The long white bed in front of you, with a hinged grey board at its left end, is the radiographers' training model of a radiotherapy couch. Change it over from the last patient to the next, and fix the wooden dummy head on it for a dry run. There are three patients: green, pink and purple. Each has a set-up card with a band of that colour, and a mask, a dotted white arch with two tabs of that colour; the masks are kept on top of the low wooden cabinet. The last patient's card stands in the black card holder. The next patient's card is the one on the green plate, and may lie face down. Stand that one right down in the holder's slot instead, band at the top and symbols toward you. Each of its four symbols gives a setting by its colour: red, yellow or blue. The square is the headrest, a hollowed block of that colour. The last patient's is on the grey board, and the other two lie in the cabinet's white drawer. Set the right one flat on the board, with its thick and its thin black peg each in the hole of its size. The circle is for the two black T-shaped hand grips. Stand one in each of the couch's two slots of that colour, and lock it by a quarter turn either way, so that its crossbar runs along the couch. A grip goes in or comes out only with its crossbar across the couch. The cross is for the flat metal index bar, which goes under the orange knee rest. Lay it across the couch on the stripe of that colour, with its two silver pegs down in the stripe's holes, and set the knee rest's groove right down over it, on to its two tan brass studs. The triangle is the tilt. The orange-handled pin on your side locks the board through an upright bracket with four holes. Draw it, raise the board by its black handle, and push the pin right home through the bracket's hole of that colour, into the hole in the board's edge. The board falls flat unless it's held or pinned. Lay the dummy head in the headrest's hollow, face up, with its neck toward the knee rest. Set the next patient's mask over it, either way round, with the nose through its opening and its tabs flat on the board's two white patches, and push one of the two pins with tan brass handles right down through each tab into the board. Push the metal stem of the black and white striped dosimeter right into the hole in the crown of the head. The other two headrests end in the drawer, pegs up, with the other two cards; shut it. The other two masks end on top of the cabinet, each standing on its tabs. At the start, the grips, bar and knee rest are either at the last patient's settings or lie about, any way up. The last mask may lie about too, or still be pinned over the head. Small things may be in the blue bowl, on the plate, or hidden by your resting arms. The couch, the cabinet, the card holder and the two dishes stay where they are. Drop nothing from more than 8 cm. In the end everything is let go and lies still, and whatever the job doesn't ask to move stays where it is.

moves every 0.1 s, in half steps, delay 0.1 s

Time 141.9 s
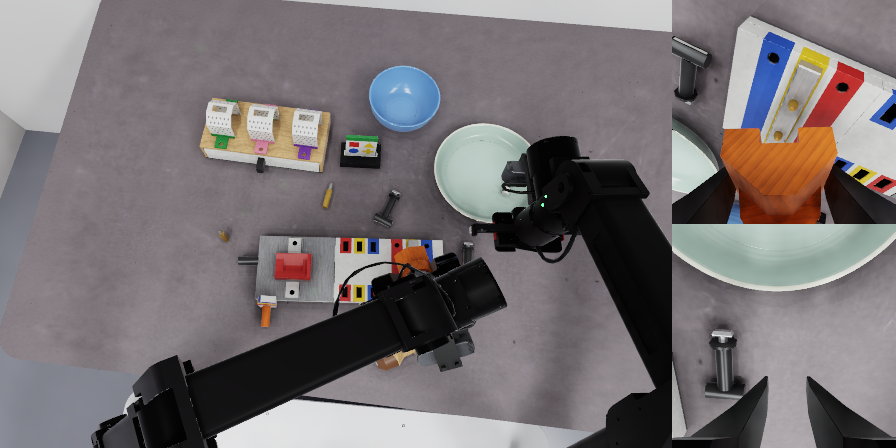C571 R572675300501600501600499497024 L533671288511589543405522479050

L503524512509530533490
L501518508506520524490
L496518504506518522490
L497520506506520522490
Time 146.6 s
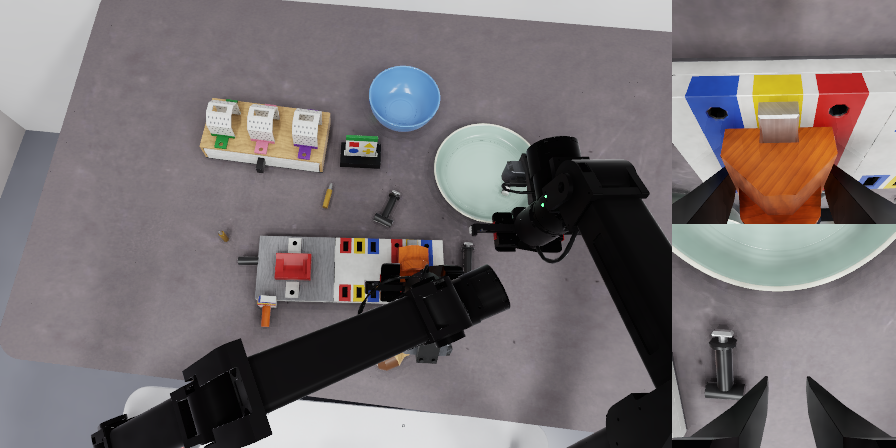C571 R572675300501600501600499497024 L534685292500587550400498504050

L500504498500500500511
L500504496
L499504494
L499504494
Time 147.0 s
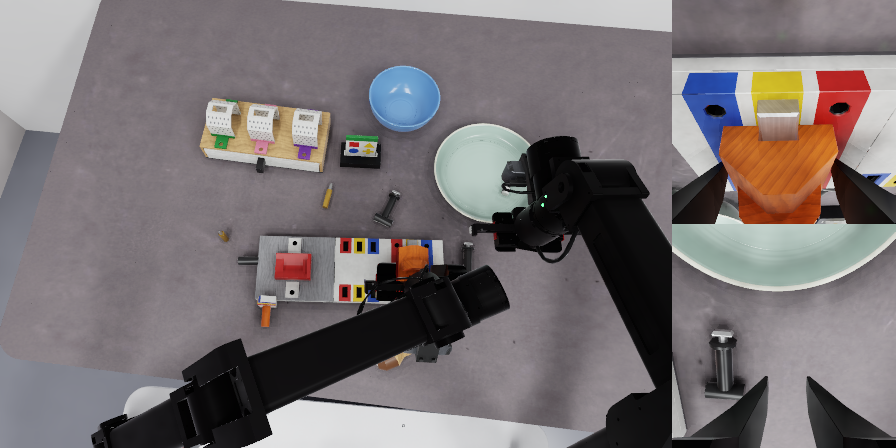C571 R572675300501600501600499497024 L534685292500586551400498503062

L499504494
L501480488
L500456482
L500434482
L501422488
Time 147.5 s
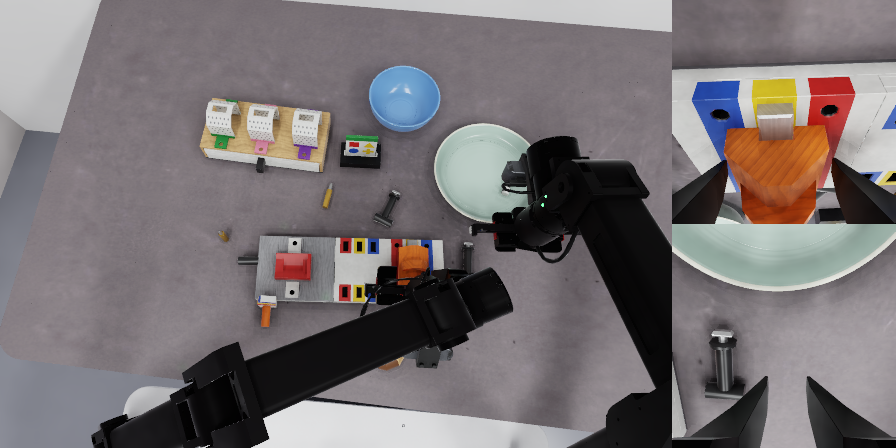C571 R572675300501600501600499497024 L534682289499588547400496505062

R473506494502502500507 L484426495503484490500
R447512491506504499507 L466438499503472484500
R433522492512510501500 L448460505504464480500
R439530495516514501500 L437478510504462480500
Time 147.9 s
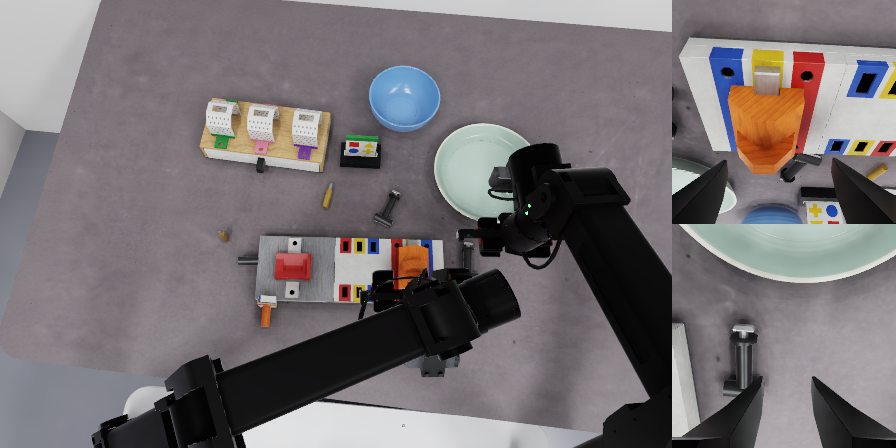C571 R563678298501600504600499495030 L528671287499589546400503492062

R466530501512512499500 L443488513504466480500
R485522507506508499500 L455490514506472479500
R497516508 L467490511506476481500
R500514504 L479488510507482485500
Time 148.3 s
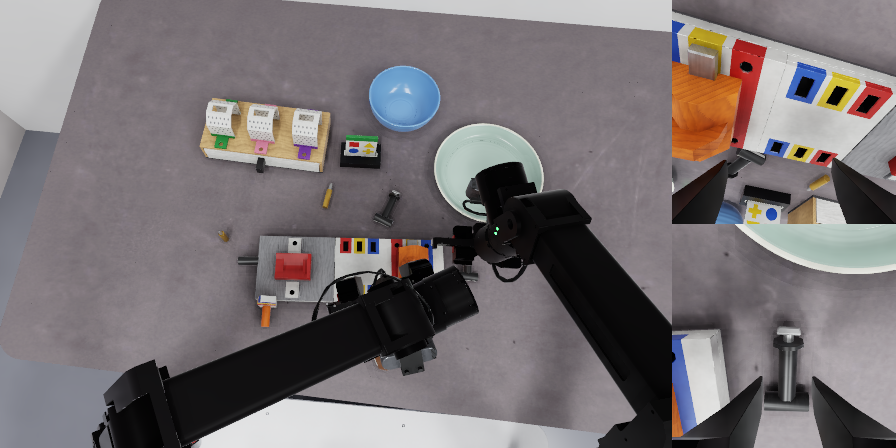C571 R558682298501600509600499491030 L518673287498589545403510476062

R500510500 L483488510505484488500
R500504502 L485488509505486488500
L487488509507486487500
L491486511507488489500
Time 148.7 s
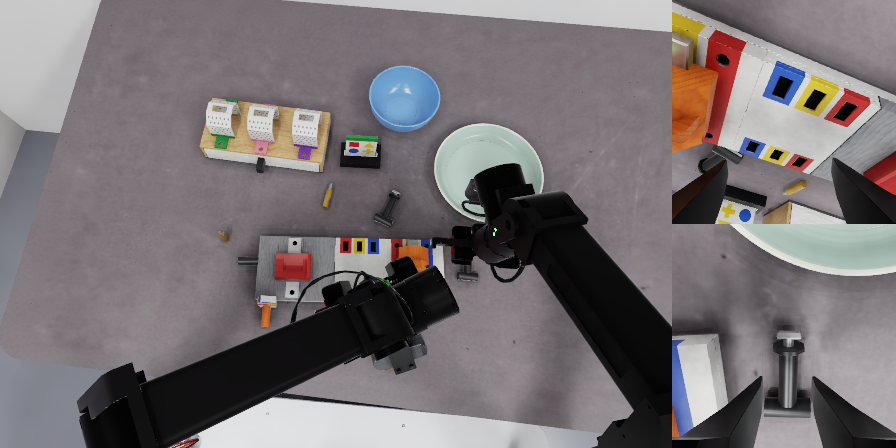C571 R558683298501600509600499491030 L513674286499589545407515467062

L491486511507488489500
L489486511507488489500
L489486511505488490500
L497486510505492492500
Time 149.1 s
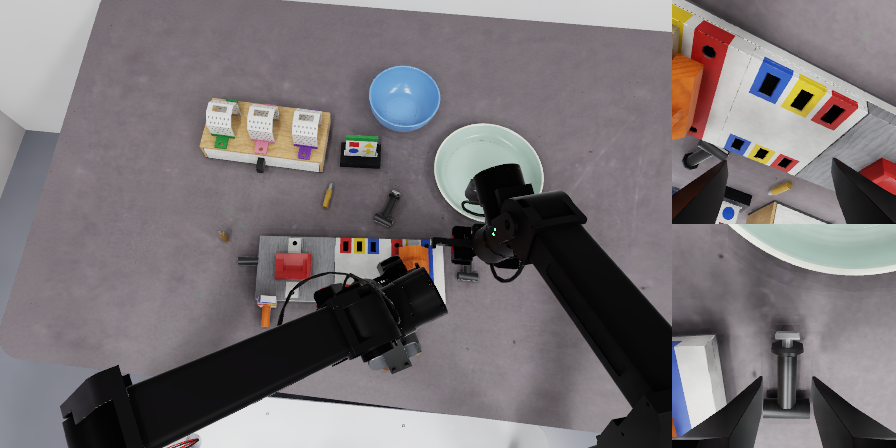C571 R558683298502600508600499490030 L510675286499589545409518462062

L501484510507494493500
L503482510508496495500
L505480510508498495500
L505480510508498497500
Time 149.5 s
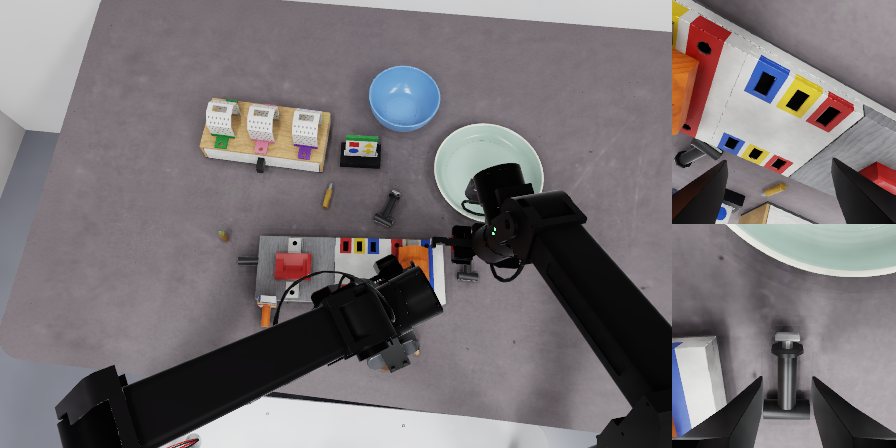C571 R558683298502600509599499490030 L510675286499590544410519460062

L505480510508498497500
L503486508506498497500
L500492504
L500496504
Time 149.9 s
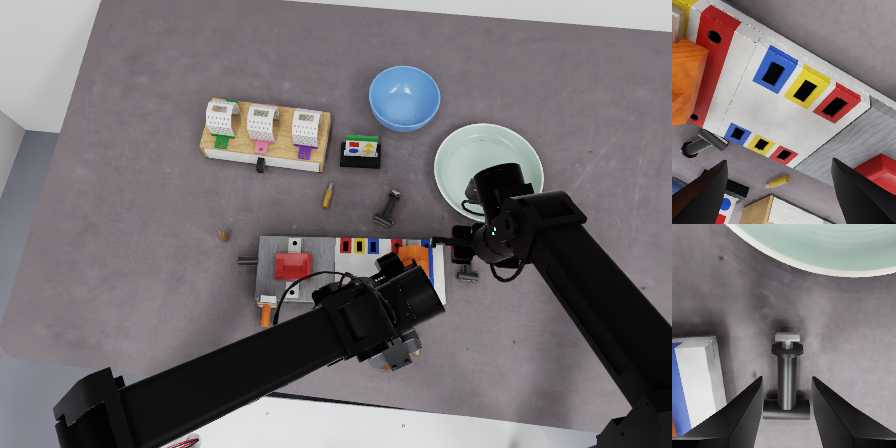C571 R558683298502600509599499490030 L510673287500588547411521460062

L500496502
L502498502
hold
hold
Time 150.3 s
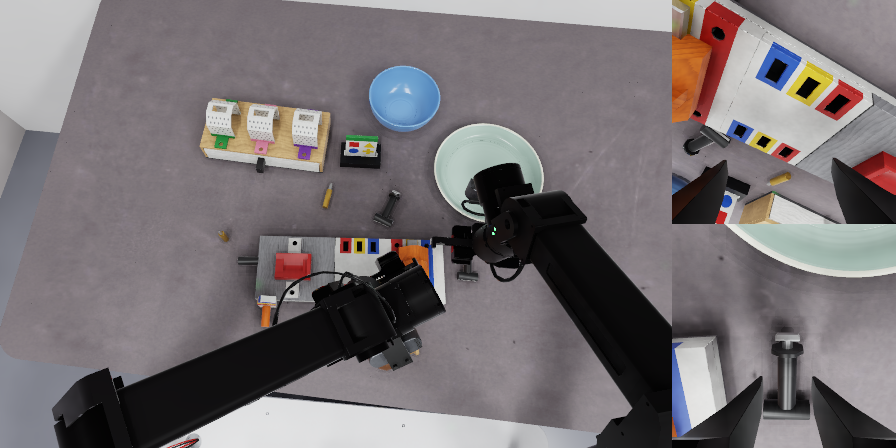C571 R558683298502600509599499490030 L510673288500588547411522460062

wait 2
R500512500
R500520500
R502522498
R502514496
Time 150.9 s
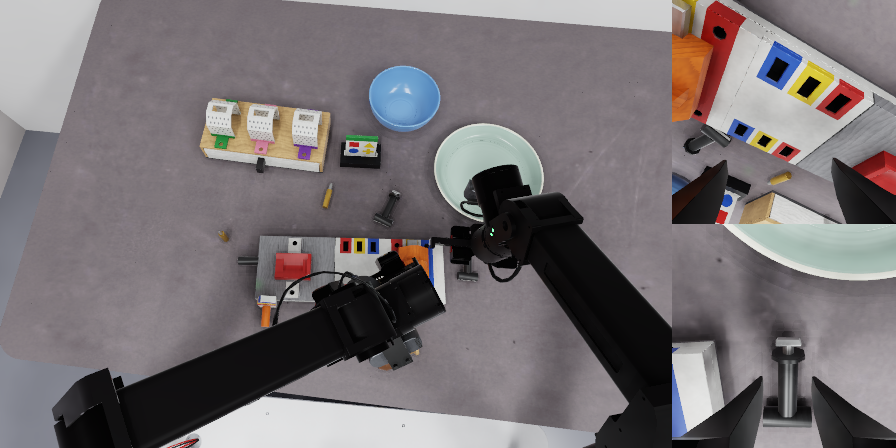C571 R558685298502600509599499490030 L510673288500588547411522460062

R500512498
R500514498
R500518498
R500518496
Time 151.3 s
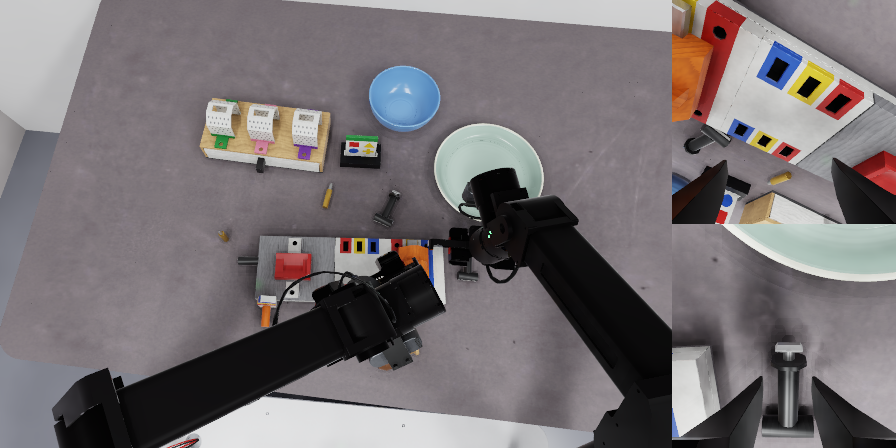C571 R558688299502600509599499490030 L510673288500588547411522460062

R500514496498500500500
R502508496498502500470
R502504498498500500470
R500504496498500500485
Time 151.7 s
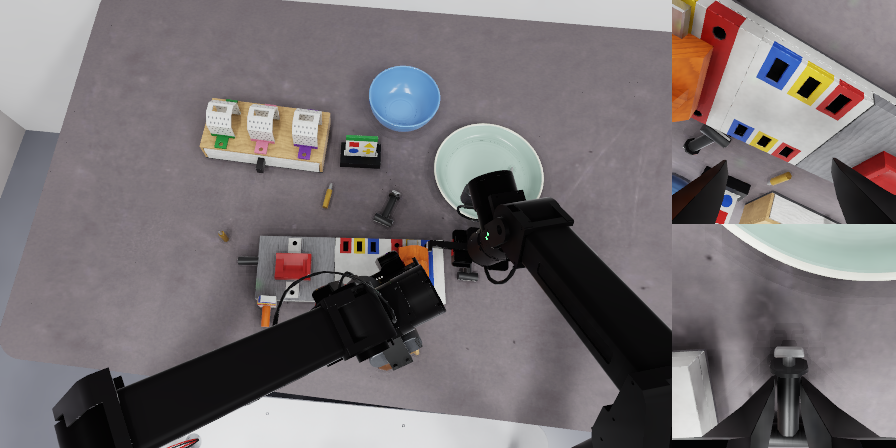C571 R558689298502600509599499490014 L510673288500588547411522460062

R500504496498500500489
R500504496498500500489
R500504496498500500489
R500504498
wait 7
R500486498 L503482490505506488500
R500470498 L506464481510510477500
R492448495493510511490 L511438469513514469468
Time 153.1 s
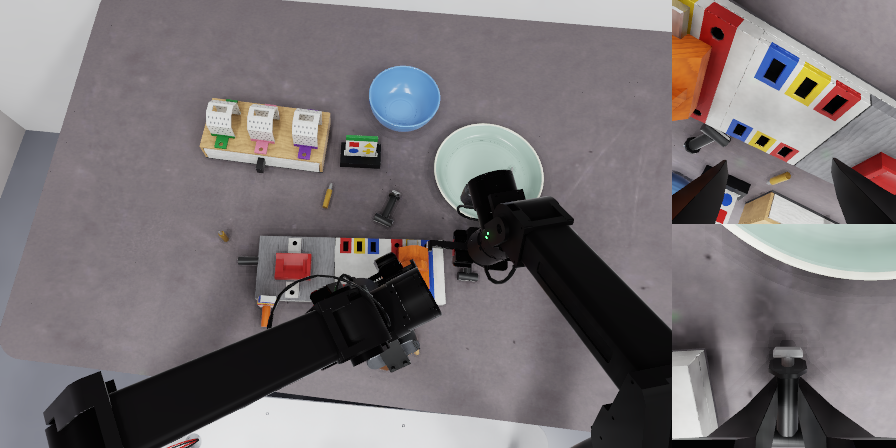C571 R558689298502600507599499490012 L510671287504587549412526461062

R486432495488520521490 L513428463513516467468
R471430489484526527490 L508428459513516467481
R460438481480528528490 L506428459513516469500
R450444476478528528490 L505430461513516469500
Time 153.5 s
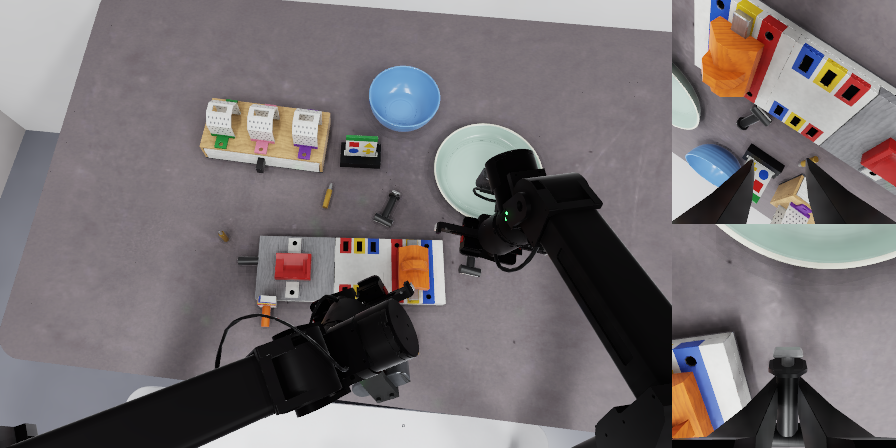C571 R556678298491600501597509477012 L511658279526579555416546472030

R444448475478528528490 L503432464513514467500
R437448473481528530490 L506448479513514467500
R433450474481528530490 L511462493515514469500
R456466482488518519490 L512480499510510479500
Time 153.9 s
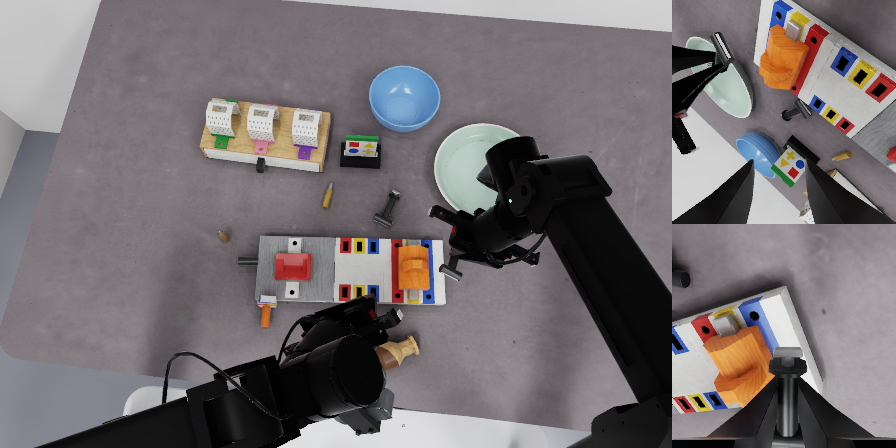C571 R545669294470595491587523456012 L511647274547566559426565486030

R454464482488518519490 L513492511505504488500
R444460481486522523490 L516504521501502494500
R432456478482526528490 L511506515
R438460479484524525490 L507500505
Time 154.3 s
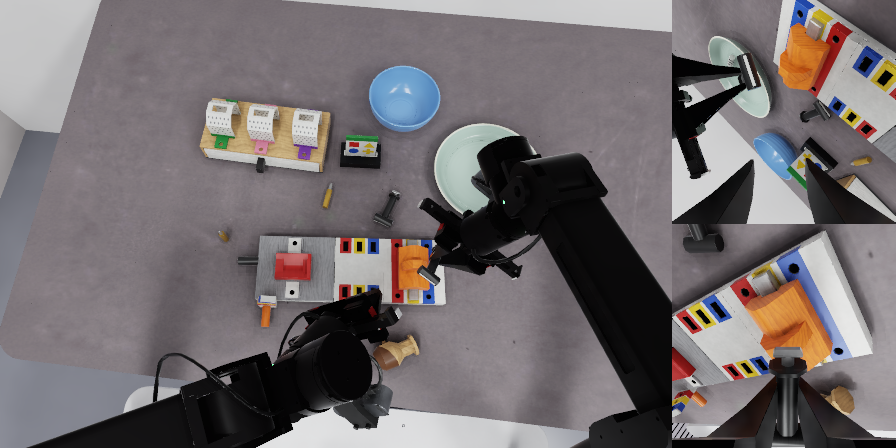C571 R537664292459590488578528445012 L513648276550563559428568488030

R459470486488518519490 L504494502
R465476489491516517490 L502494502
R467482489491514515490 L502494500
R467482489493512515490 L500496500
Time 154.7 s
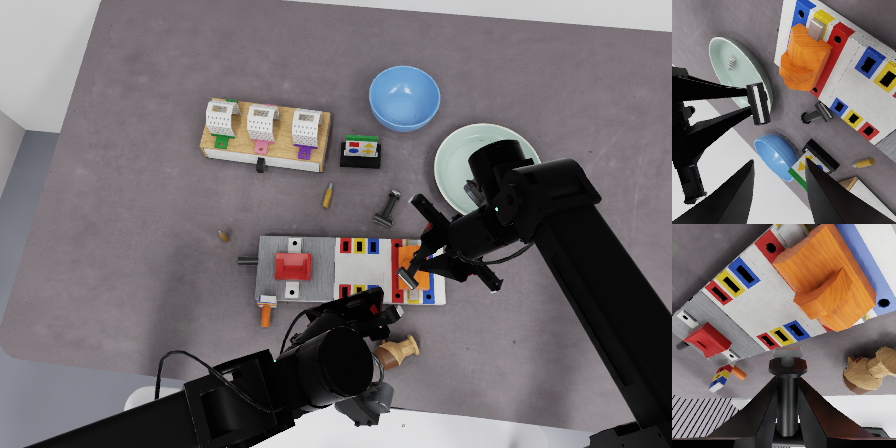C571 R529661289447584486567531433012 L513648276551563559428569488030

R473482492495512514490
R479484494497510510490
R479486494495510512490
R479490494493510515490
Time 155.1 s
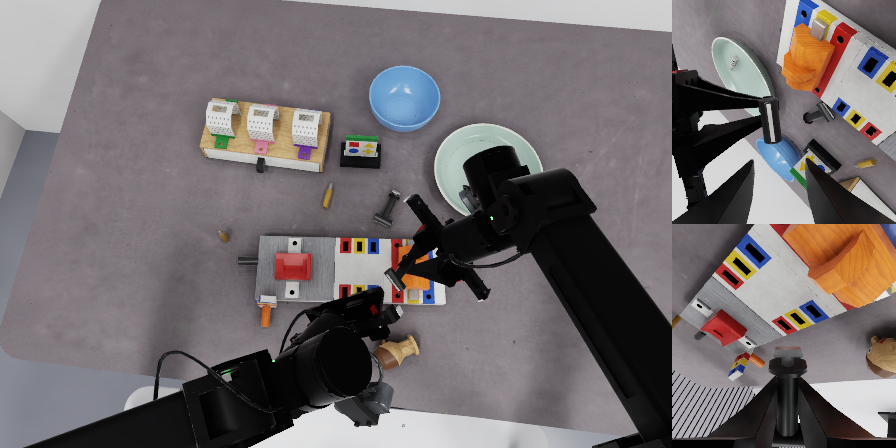C571 R525660288441579487560533427012 L513647276551562559429569489030

R480490496493512515490
R482490496493512515490
R486488497495508512490
R490488499499504508490
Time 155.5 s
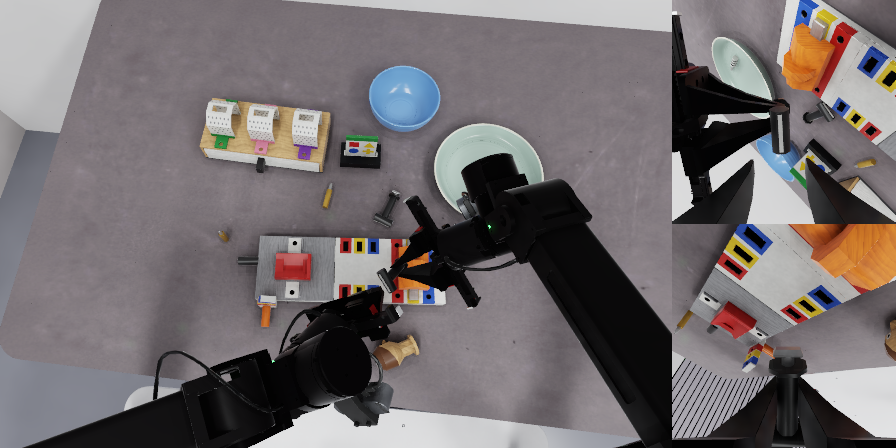C571 R522660287433573487551533421012 L513647276551562559429569489030

R494488499
R498490498
R498490496
R498490496
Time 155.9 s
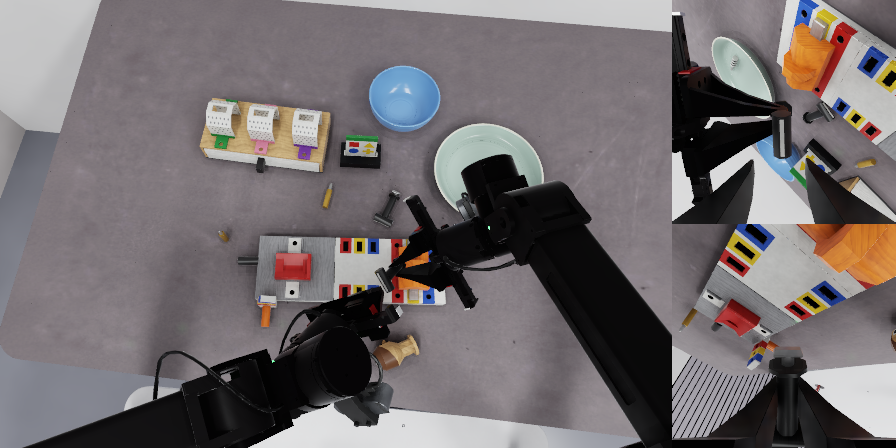C571 R522660287433573487550533420012 L513647276552562559429569489030

R498492498
R498496500
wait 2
L511510509
L518520519
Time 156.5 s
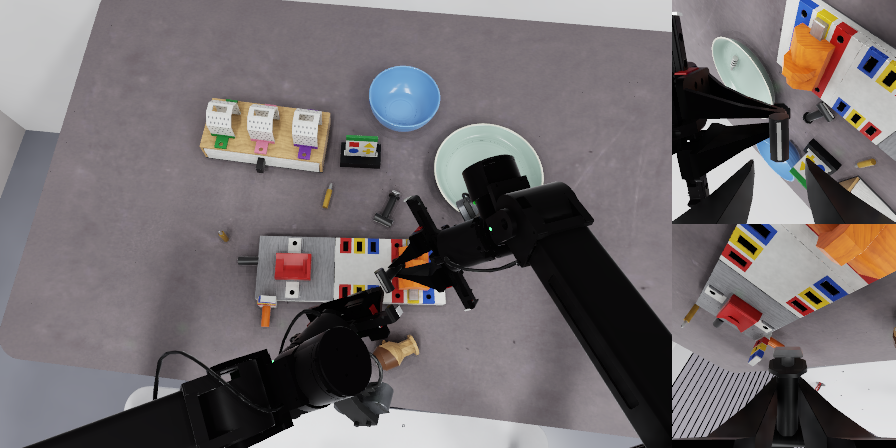C571 R522659286432572488550534420013 L514648276552562559429569489030

L520522520
L513510511
L511508509
L511508511
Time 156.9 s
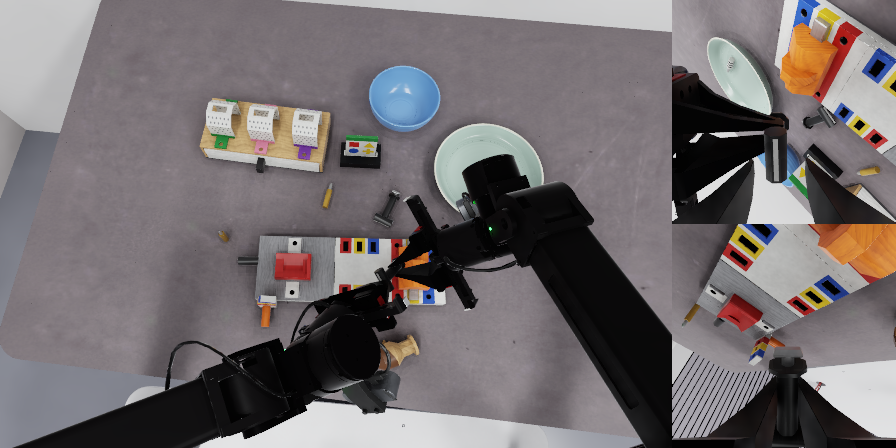C571 R521659287432572488550534420013 L516651279551563559429569489030

L511510511
L513508509502500498500
L513508509
L511510509
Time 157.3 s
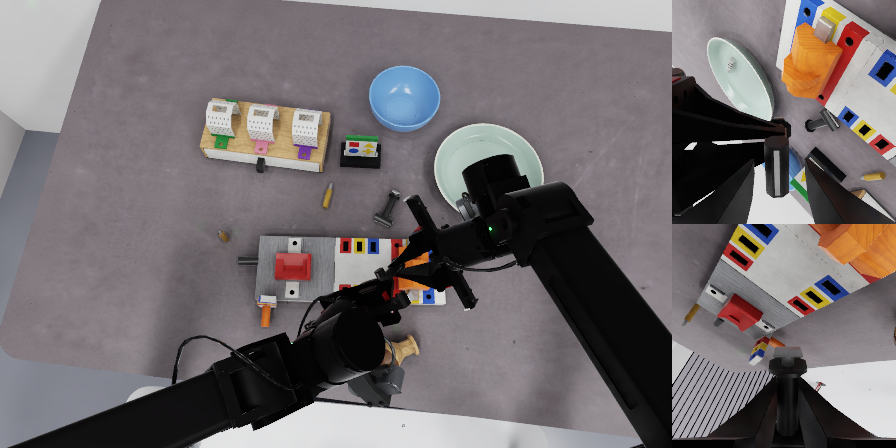C571 R521659287432572488550534420013 L518653281552561559430570489030

L507512507
L505508506500500500470
L502504502500500500470
L500504500498500500485
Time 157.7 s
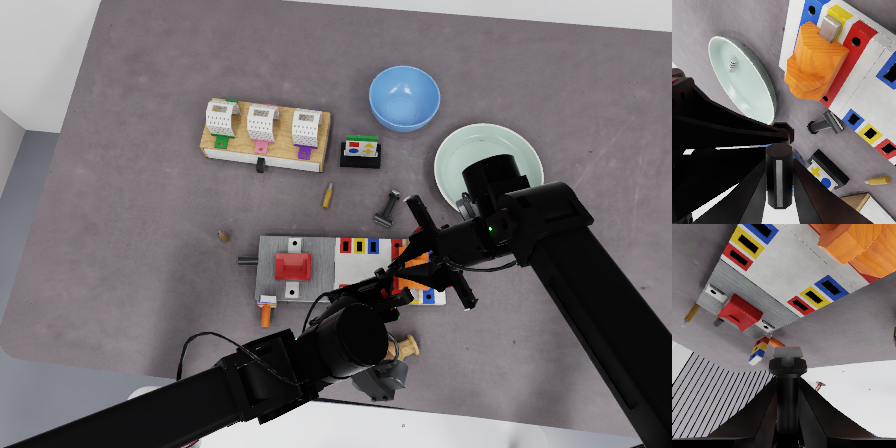C571 R521659286432572488550534420013 L519654282552561559430570489015

L500504500498500500488
L500504500498500500488
L500504500498500500488
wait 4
R500500500500500500514
R500500500500500500513
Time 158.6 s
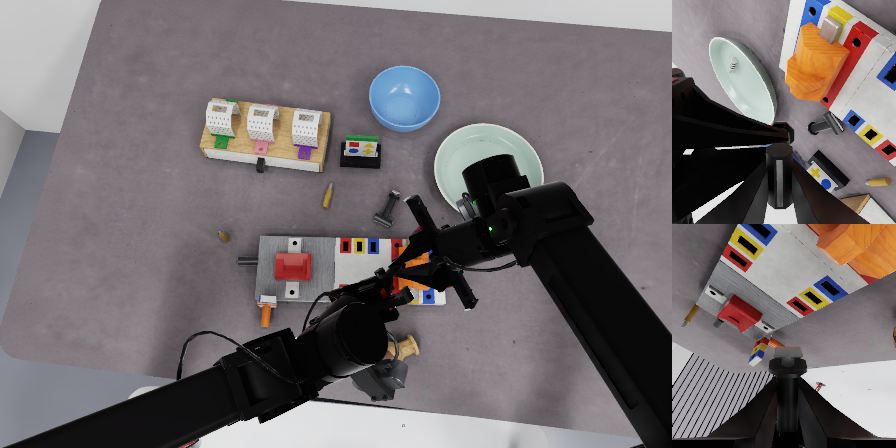C571 R522659286432572488550534420014 L519654282552561559430571489013

R500500500500500500510
L500496500
L500496500
L500496500
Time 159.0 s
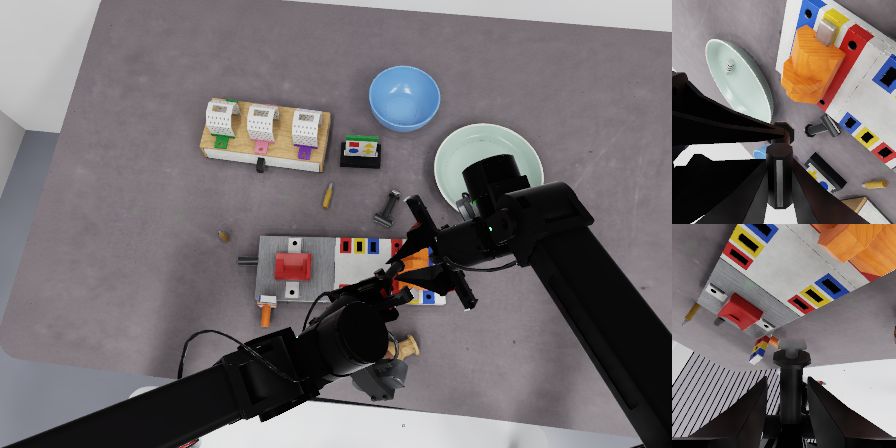C571 R521658286432572488550534420025 L519655282552562558430570488013

L500496500
R516486503 L500496500
R531472505
R539466505 L502500498493506513490
R540466502 L500506496484514523490
R551476512498508500500 L498516496478516528490
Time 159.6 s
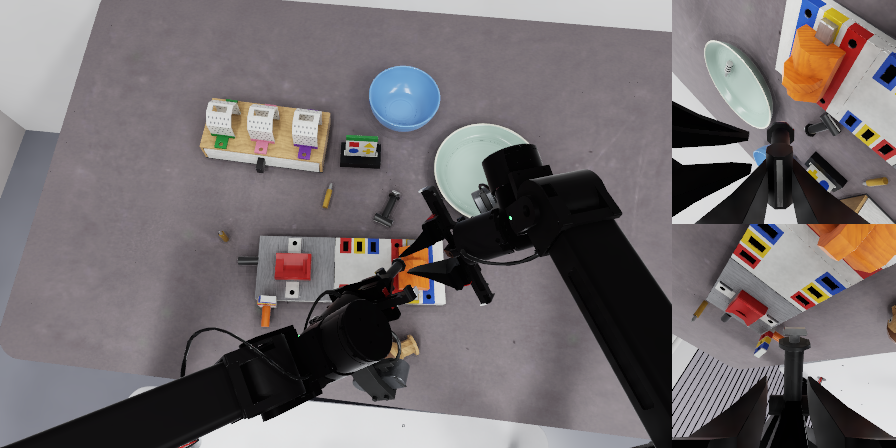C571 R528651288432572489549535420025 L520653282550567555426566488013

R564488520498516500500 L493526495479516530490
R562494525498518500500 L495524492480514526490
R561502527498520500500 L495522492480514526490
R560510525498522500500 L495522492480514526490
